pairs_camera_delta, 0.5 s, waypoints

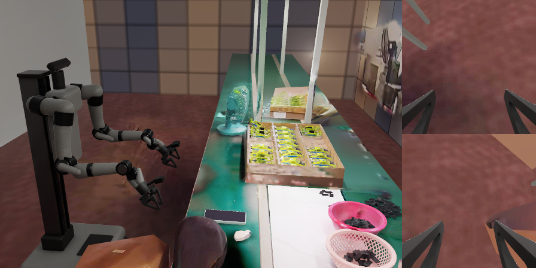R -197 336 1736, 67 74 7, -10 18 -98, 64. L -147 169 2231, 69 67 26, -15 49 -86, 89. Base. Camera 843, 0 -94 -34

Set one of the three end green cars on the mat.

R: position x=-1 y=-177 z=+15 rotation rx=+10.0 ry=-8.2 rz=+12.6 grip=+2 | L: position x=-5 y=-145 z=-131 rotation rx=-7.5 ry=-2.2 rz=+10.3
